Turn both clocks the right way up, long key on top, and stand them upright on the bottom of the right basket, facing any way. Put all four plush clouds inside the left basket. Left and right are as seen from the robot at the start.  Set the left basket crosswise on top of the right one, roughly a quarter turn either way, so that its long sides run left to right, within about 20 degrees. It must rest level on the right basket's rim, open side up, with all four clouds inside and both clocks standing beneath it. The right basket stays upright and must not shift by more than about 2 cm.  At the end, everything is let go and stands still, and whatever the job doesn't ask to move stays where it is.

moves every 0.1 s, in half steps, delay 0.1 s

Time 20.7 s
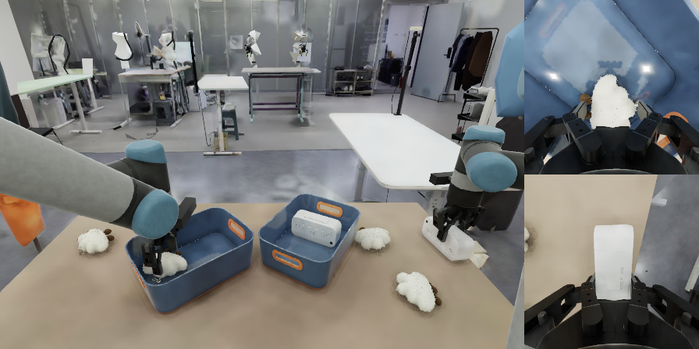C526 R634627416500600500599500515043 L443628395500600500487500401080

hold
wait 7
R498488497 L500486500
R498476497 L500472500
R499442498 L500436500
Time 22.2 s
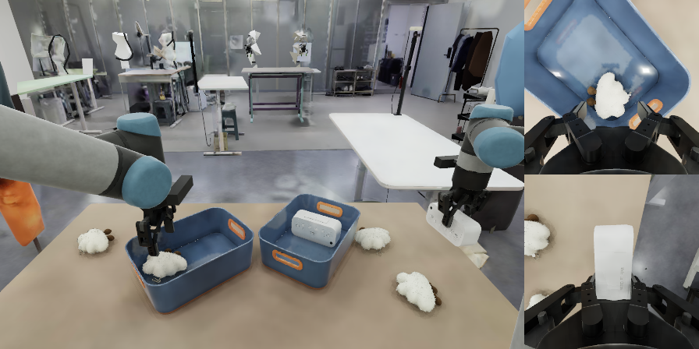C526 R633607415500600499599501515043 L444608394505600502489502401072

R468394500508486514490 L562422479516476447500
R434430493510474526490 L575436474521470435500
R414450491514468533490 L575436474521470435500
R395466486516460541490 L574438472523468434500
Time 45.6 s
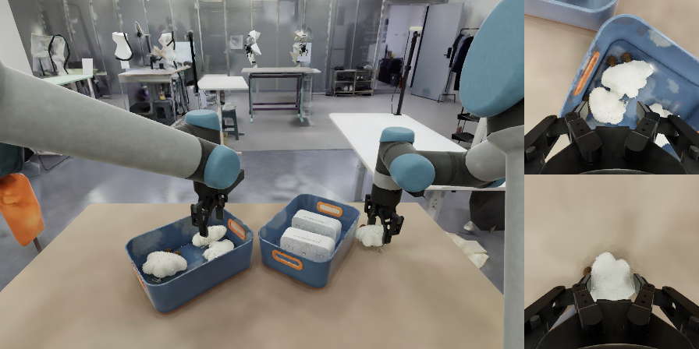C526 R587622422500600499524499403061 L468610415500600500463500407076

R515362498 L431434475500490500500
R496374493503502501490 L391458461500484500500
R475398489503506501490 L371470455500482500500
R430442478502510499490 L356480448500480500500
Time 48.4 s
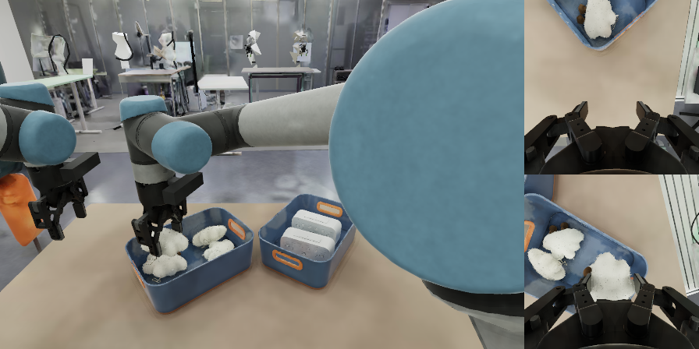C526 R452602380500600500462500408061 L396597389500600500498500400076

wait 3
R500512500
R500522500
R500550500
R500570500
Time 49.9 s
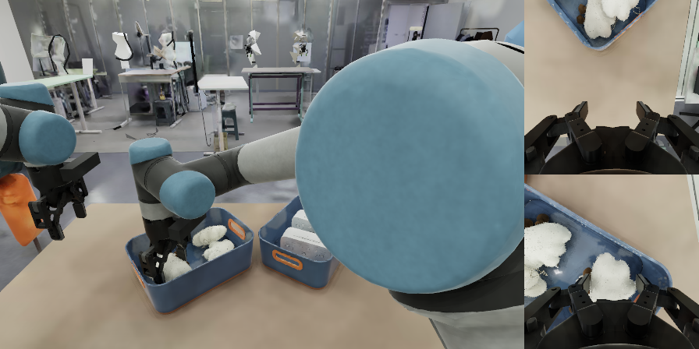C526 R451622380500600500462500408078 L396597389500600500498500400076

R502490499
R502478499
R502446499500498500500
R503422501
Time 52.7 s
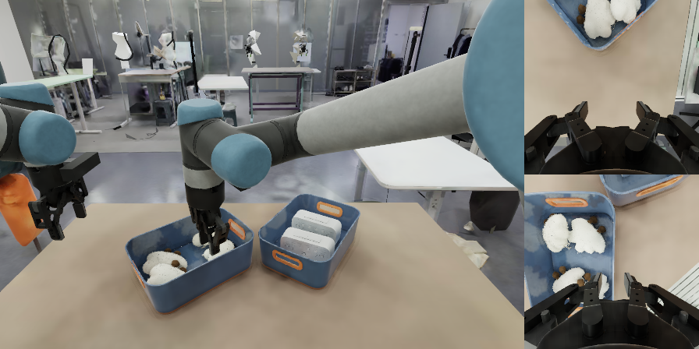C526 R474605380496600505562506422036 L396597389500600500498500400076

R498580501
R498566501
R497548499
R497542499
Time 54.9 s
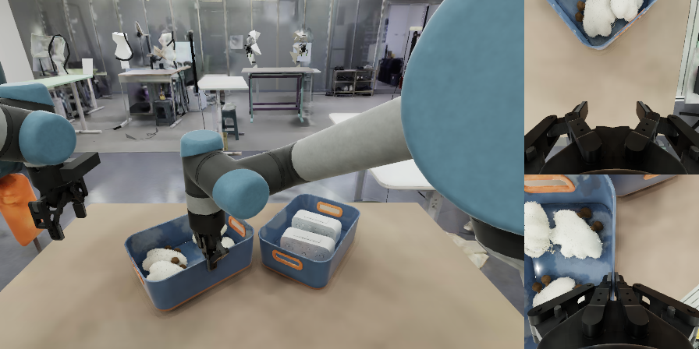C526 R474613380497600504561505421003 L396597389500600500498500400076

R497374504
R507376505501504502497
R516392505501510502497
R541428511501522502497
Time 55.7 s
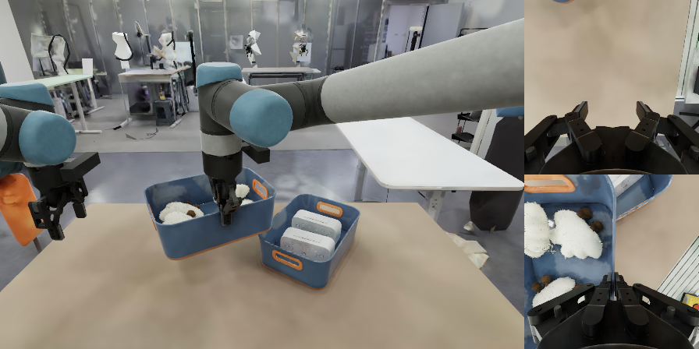C526 R488588384498600505539506408003 L396597389500600500498500400076

R612498528502554499497
R612498528500554500497
R612500528501556502497
R610500528501554502497
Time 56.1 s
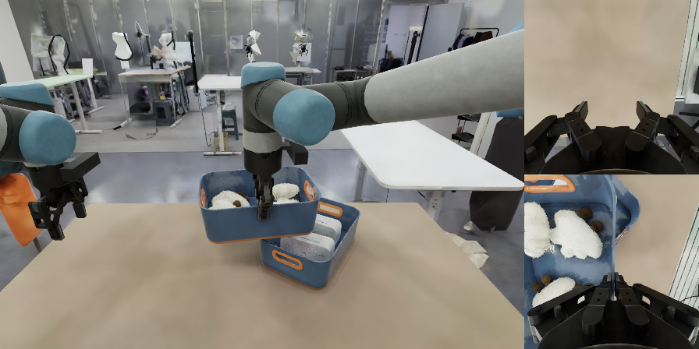C526 R509589389500600506505506400003 L396597389500600500498500400076

R605500528501552502497
R588498522500544500497
R574498518500536500497
R550498511502524499497
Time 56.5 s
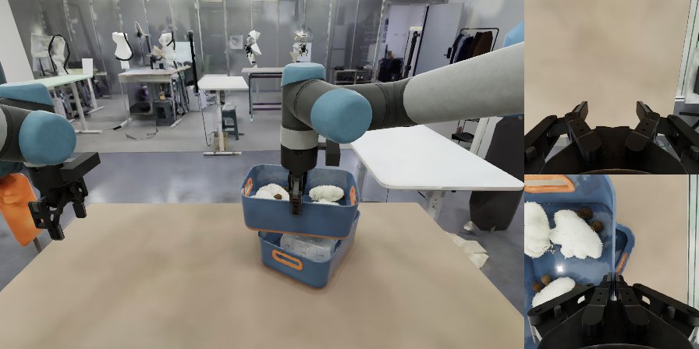C526 R525589394502600505476506403003 L396597389500600500498500400076

R536498507502516499497
R515498503502508499497
R508496502
R502496499
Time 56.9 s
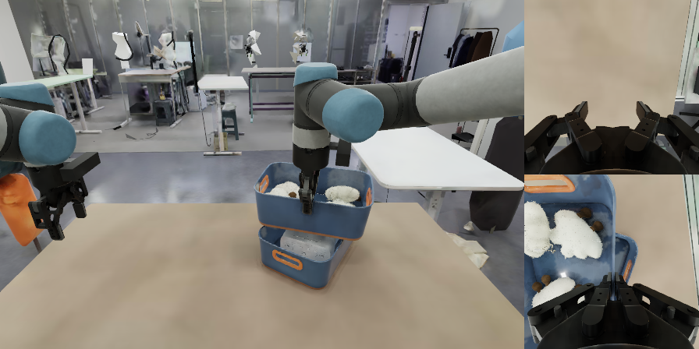C526 R529589395502600506470506405003 L396597389500600500498500400076

R502498499
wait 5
R503506501
R503512501
R500520500
R500526500
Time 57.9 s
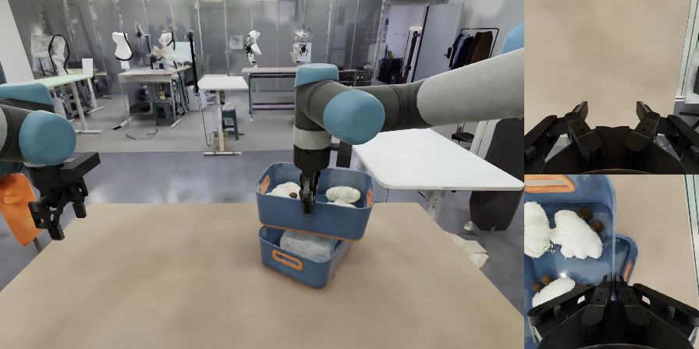C526 R530590395502600506469507405003 L396597389500600500498500400076

R500528500
R500524500
R498514501498498501531
R500506500498498501531
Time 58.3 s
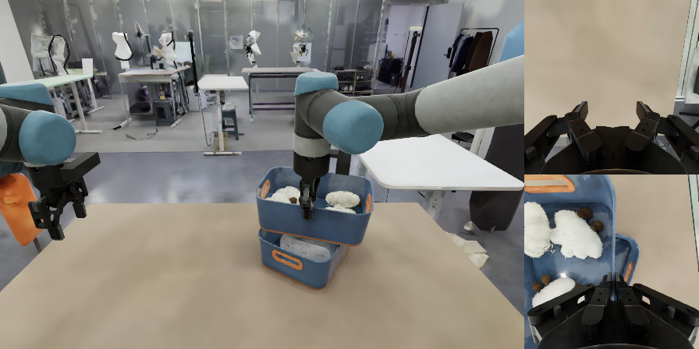C526 R530594395502600506469507405003 L396597389500600500498500400076

R500504500498500501531
R500504500500500500519
R499494498500500500507
R499482498
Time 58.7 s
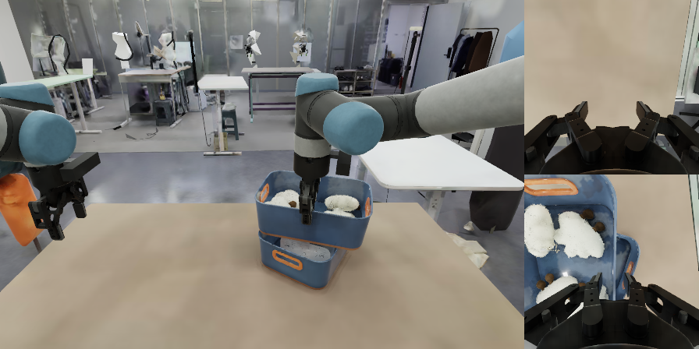C526 R530594395502600506470507405034 L396597389500600500498500400076

R498450497
R495426496
R502404483
R508400470
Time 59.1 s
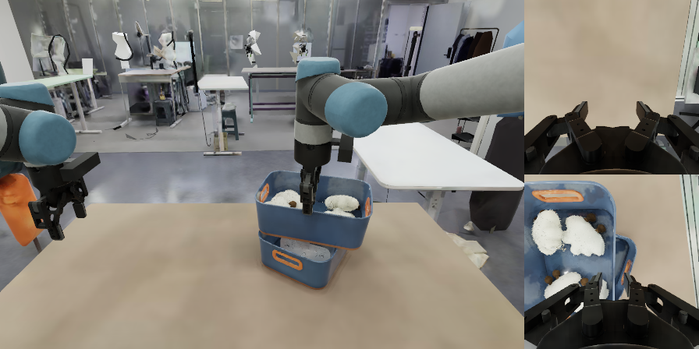C526 R530583394502600506470506405034 L396597389500600500498500400076

R521416451
R528438440
R526464449
R519476464
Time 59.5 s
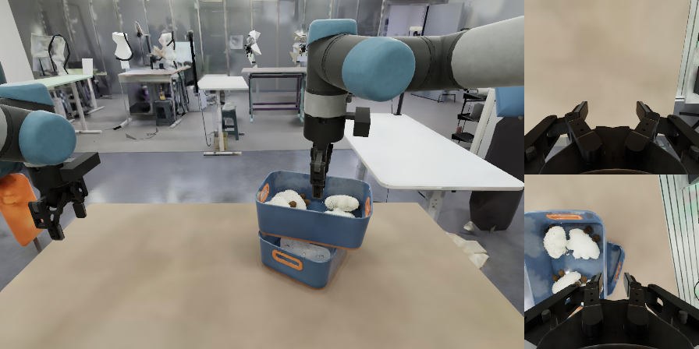C526 R534570384502600506470507405034 L396597389500600500498500400076

R507490484
R503496494
hold
hold
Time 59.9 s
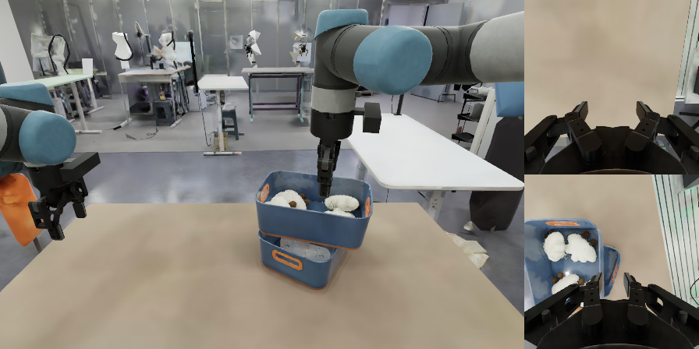C526 R535569382502600507470507405034 L396597389500600500498500400076

hold
hold
hold
hold
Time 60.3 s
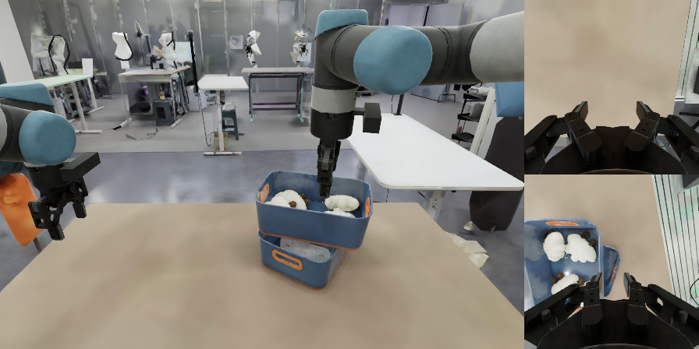C526 R535569382502600506470507405034 L396597389500600500498500400076

hold
hold
hold
hold
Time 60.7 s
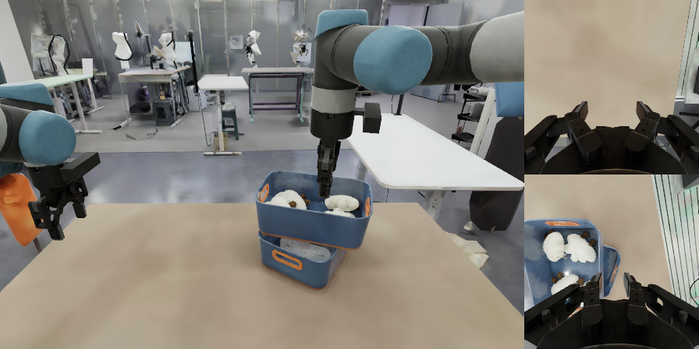C526 R535569382502600506470506405034 L396597389500600500498500400076

hold
hold
hold
hold
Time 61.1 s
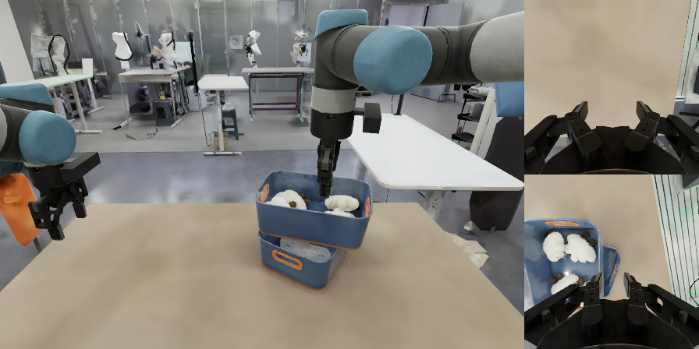C526 R535569382502600506470506405034 L396597389500600500498500400076

done
